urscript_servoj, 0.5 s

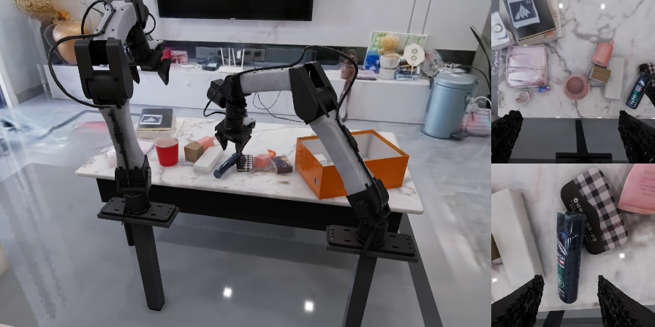R joints 59 131 117 -62 6 75, 278 109 86, 21 14 -97, -29 -94 -20, 53. L joints 12 78 99 -85 5 11, 273 357 305, 43 1 -90, 1 -100 -1, 94. Camera -706 -149 602, 85 18 -49, 21 -98 0
servoj([1.0221, 2.2829, 2.0374, -1.0822, 0.1123, 1.3143]) # right
rq_move(111) # right
servoj([0.2161, 1.3620, 1.7204, -1.4860, 0.0930, 0.1879]) # left
rq_move(0) # left

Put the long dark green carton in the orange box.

servoj([1.0346, 2.2967, 2.0412, -1.0708, 0.1665, 1.3484]) # right
rq_move(114) # right
